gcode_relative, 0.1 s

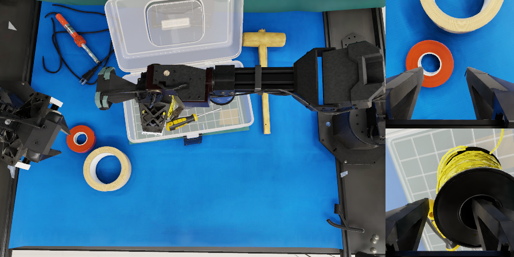R 21 75 82, 1 10 -100, 100 -4 0, 40. L -71 280 124, -14 -38 -91, -93 36 0, 40. Camera -168 10 793, 20 -4 -98, 2 -100 5

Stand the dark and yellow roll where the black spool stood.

T1 G91 G1 X-0.1 Y0.2 Z0.4 A0.0 B0.0 C0.0 S0.0
T2 G91 G1 X0.0 Y0.0 Z0.0 A0.0 B0.0 C0.0 S40.9
